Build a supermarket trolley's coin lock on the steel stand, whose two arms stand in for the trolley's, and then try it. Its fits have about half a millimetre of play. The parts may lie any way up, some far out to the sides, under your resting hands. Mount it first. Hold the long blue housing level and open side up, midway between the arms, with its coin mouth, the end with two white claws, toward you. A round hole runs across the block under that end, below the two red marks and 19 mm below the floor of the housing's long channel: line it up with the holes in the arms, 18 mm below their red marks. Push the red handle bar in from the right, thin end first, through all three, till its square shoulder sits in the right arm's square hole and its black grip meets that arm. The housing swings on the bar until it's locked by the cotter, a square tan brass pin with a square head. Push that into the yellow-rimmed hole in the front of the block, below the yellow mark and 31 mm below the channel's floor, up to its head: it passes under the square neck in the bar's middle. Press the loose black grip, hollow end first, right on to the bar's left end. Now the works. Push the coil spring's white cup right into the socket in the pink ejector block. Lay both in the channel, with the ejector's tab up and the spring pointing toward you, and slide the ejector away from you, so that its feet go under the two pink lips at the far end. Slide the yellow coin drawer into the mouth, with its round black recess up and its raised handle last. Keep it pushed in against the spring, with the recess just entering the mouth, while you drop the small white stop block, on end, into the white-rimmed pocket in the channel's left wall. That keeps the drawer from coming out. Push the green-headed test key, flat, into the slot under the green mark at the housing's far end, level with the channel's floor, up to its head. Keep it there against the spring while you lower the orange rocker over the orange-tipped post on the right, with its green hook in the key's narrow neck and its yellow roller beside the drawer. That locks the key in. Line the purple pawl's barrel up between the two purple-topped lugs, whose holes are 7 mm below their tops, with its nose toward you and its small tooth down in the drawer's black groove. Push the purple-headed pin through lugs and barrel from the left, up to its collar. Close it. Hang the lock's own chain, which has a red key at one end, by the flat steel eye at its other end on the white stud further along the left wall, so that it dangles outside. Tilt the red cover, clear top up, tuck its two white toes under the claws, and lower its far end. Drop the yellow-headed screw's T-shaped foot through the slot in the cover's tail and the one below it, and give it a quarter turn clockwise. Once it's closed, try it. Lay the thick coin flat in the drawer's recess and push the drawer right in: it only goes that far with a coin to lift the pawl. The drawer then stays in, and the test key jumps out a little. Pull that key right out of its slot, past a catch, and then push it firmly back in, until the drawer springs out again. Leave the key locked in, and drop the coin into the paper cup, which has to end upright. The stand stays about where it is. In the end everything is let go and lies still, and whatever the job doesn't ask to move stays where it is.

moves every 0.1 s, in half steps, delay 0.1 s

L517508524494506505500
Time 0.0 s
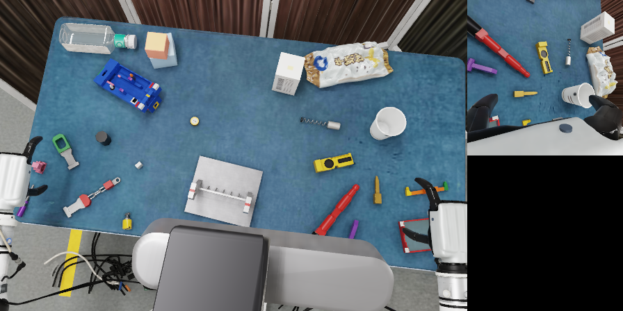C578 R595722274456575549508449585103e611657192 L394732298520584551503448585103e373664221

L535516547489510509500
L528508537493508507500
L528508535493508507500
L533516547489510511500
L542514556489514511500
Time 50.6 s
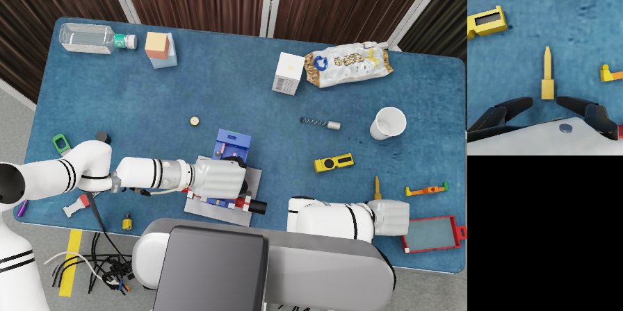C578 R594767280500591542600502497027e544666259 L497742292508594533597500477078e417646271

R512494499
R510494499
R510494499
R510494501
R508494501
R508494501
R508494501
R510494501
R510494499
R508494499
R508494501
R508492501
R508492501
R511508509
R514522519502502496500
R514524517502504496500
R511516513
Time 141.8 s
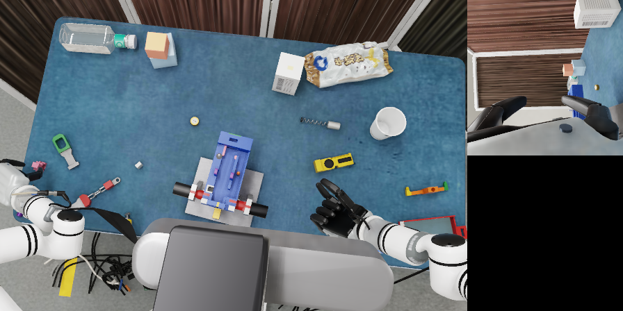C578 R549724286449498586494600499041e589620227 L375761300516587547404501529036e386675247

R494494537494526519500e501512512
R494492541494528523500e501514514
R495492545493532525500e501516514
R497492549491536527500e502516516
R497492551491538531500e500518516
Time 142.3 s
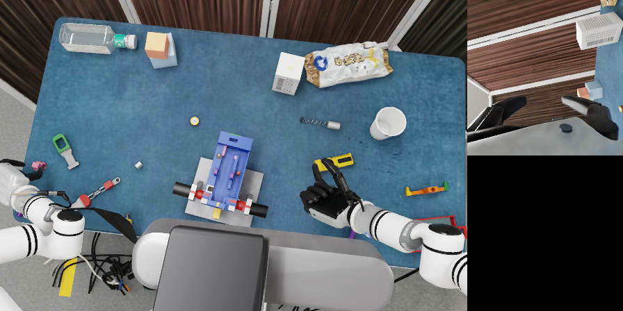C578 R548721298477496597471596497041e589624231 L375761300516587547404501529036e386675247

R502492554492540535500e500520518
R504492556490544537500e500522518
R506492556488546539500e500522518
R506494556488546541500e500522518
R510496555489546543500e500524518
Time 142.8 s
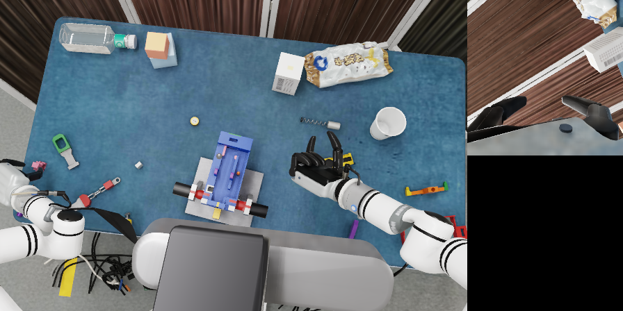C578 R549719313518505598441580507041e588629235 L375761300516587547404501529036e386675247

R514498553487548546500e498526518
R515500551487548548500e498526518
R517504548489548549500e498528518
R519508546487550552500e496530519
R523512542485550552500e496528519
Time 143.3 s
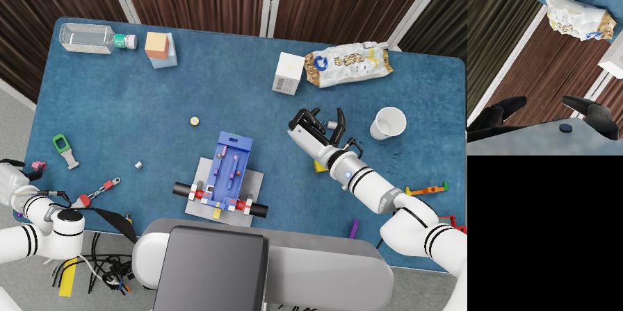C578 R553719326551532580419550531041e588635240 L375761300516587547404501529036e386675247

R522512540487550552500e496528517
R524518534488550554500e496530517
R523524528488550554500e496532517
R525526524489550551500e494530515
R522530520490550553500e494530515
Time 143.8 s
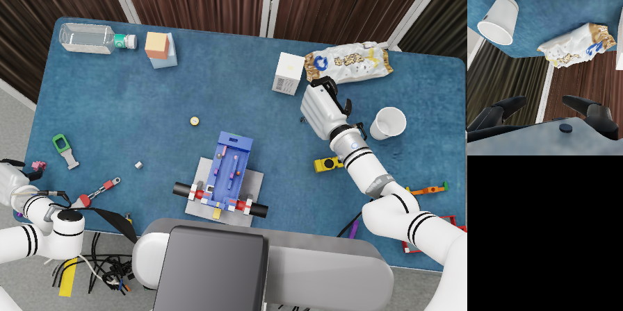C578 R559723335557567548426516565041e586642244 L375761300516587547404501529036e386675247

R522532516490548553500e493530513
R521534510489546551500e493528511
R521538506489546547500e493528511
R518540500489546545500e493528511
R514540497491544545500e493526509
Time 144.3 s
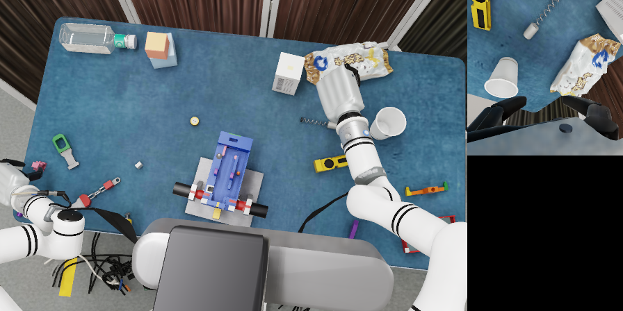C578 R565731337534592520457496590041e584649247 L375761300516587547404501529036e386675247

R512540495493542543500e493526509
R511542491492540539500e493524507
R509540489492538537500e495522507
R507538487491534533500e494520505
R507536487493532529500e494518505
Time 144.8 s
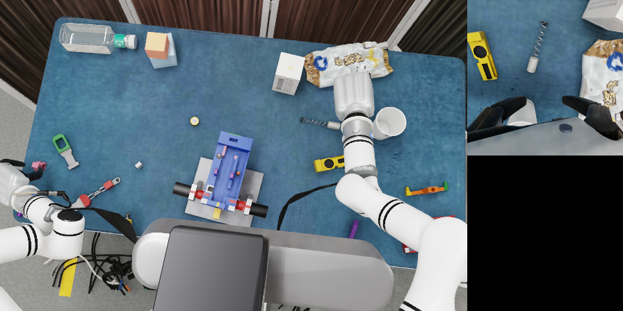C578 R567741336504600507494493600041e582654249 L375761300516587547404501529036e386675247

R504534485495528527500e494518505
R502530486494524523500e496514502
R503526488494520519500e496512502
R499520490496518515500e496512502
R499516492497512510500e498510502
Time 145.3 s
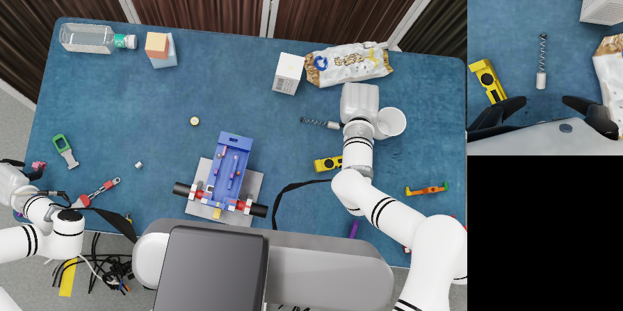C578 R568747333486599504516498599041e581657250 L375761300516587547404501529036e386675247

R499512494499506506500e500506500
R501508494e500502500
R501506494
R500506496
R500504498
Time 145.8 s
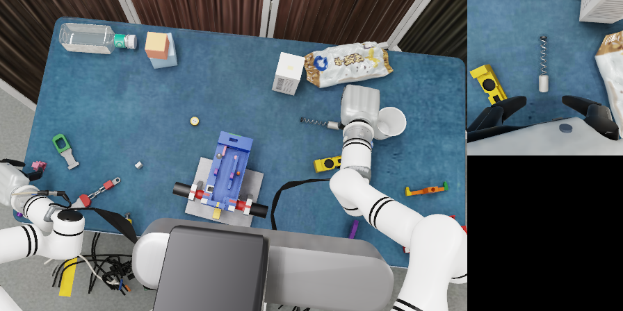C578 R568748333483598504519499598041e581659250 L375761300516587547404501529036e386675247

R500504498
R498504496
R498504496
R498504496
R498504498
R500504498
R498504498
R498502498
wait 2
R500526498498500500491
R502550498498500500491
R503542494
R506534495
R504534500
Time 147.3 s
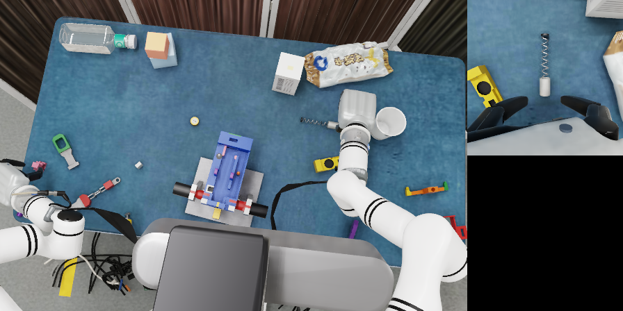C578 R568755333483598503519500598038e580663250 L375761300516587547404501529036e386675247

R502540496
R502532498
R502518498
R500516496
R500518498
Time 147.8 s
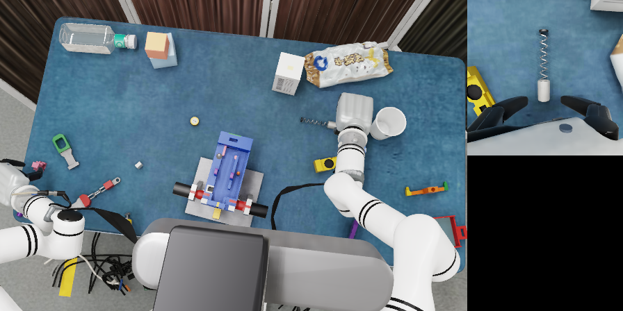C578 R568761333483599503519500598038e579669250 L375761300516587547404501529036e386675247

R500520496
R500518498
R500518498
R498520496
R500514496
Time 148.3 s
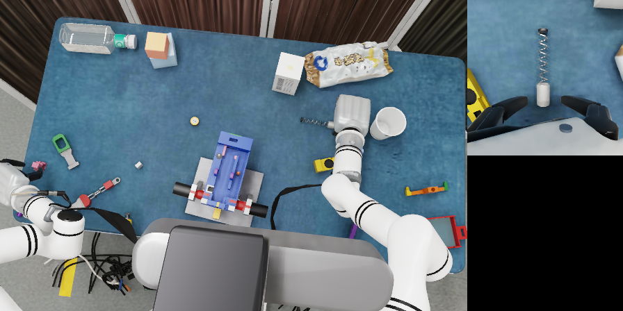C578 R568765333483599504519500598038e577673250 L375761300516587547404501529036e386675247

R500506498
R502502498
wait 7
R498518500 L503514508502502502500
R496536502 L508530515502504504500
R492540499 L510534515
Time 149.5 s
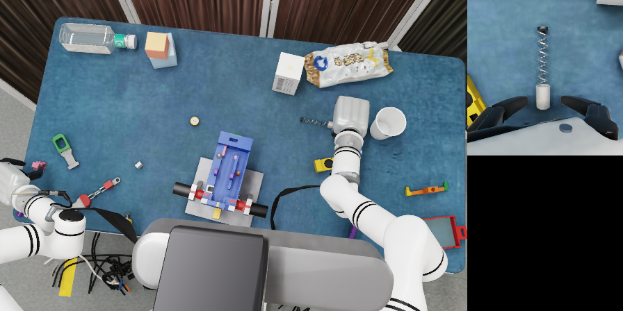C578 R568768333483599504519500598038e576675250 L375763301515587547405500530036e387677247

R494530499 L507526511
R498516500500500500465 L503512506500502500466
R500506500500500500465 L502506502500502500466
R500502500500500500488 L500502500500500500489
R498502500500500502488 L500502500500500500489
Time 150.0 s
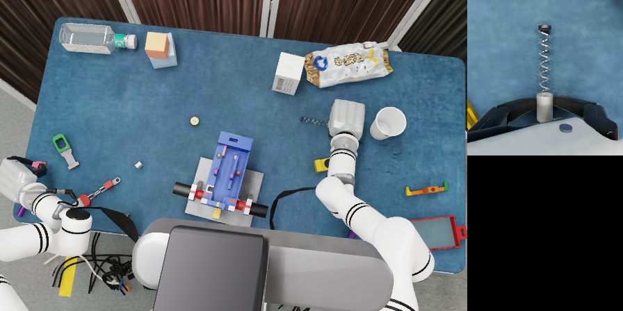C578 R567773333483599503519500598016e574679249 L376767303515587547405499532015e389680248

R498502500500500502488 L500502500500500500489
R498482498 L500482500
R498462498 L500462498
R500436504 L496438500
R496426504 L496428502
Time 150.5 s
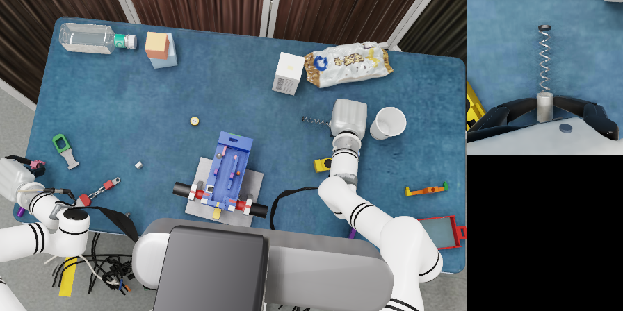C578 R567768332483598503519500598016e576676250 L377762303516587547405500532015e388677248

R494454505 L496452504
R494484503 L496482502
R496500500
hold
hold
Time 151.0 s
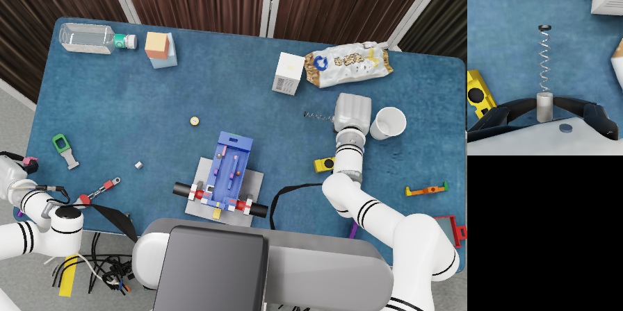C578 R567761333482598503519500598016e579669250 L376754303515587547405499532015e386671248

R496498500
R496498500
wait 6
R489480495503500512490 L528492503497500488490
R481460490506500521490 L555482508493500477490
R480452484507502525490 L568472515493500473490
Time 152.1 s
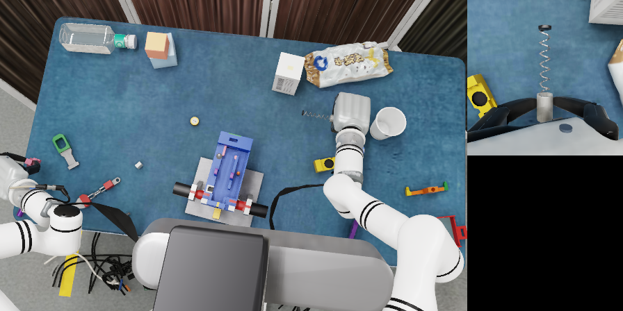C578 R565757332477597505519499598016e581667249 L380754303520587545405505531015e385669248

R476452482507502527490 L568472515493500473490
R478458486507500523490 L558476512493500475490
R478458486507500523490 L558476512493500475490
R470456485507500527490 L564474513493500475490
R474460487507500525490 L562476513495500476490
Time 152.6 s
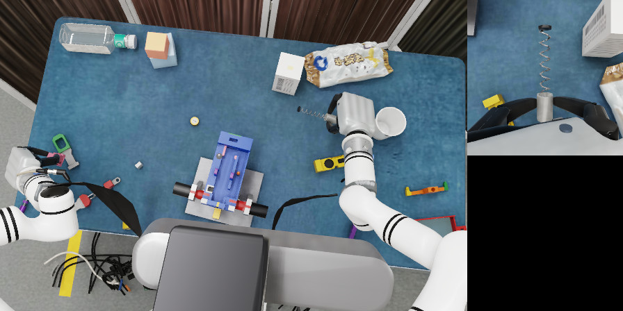C578 R559745329456589512520497598016e590662243 L396748306540583539409529530015e384660249

R470460485507502523490 L560476512495500474490
R464456486507502525490 L564476511493500473490
R466458488507500523490 L558476514495498476490
R464458488507500523490 L558476512493498477490
R456454487507500527490 L562476512491500473490
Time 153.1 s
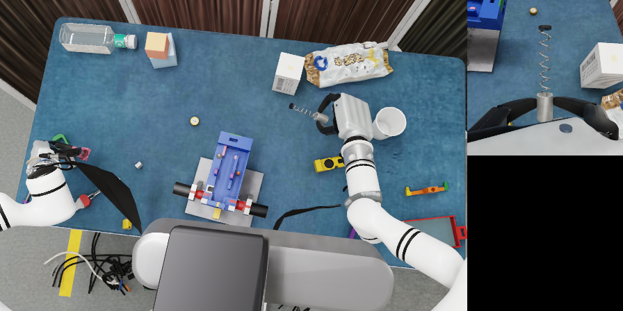C578 R549733325436574518522495598016e596661237 L413742308559574533419552527015e385654250

R459458490507500525490 L558476514495500474490
R461460490507502523490 L556478512495498476490
R453458489507502525490 L560478512493498477490
R447458490507500525490 L560476514493500475490
R447460490507500523490 L558478512493500475490
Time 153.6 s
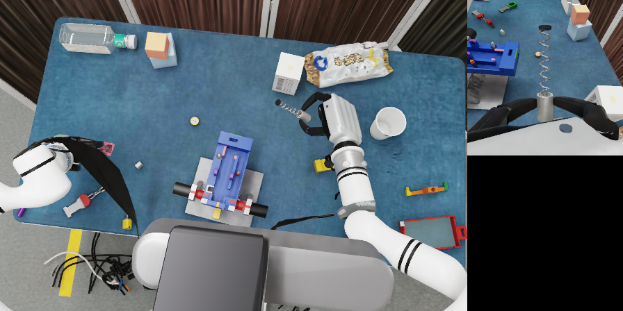C578 R537721323421557522523494597016e598663234 L428736310574561528433571524015e386652251

R445460490507502523490 L557480510493498477490
R443460490505502524490 L561480510493498477490
R463474494504500516490 L539486508496500484490
R461474496504500516490 L539486508496500484490
R451468495504502520490 L549484509494500479490
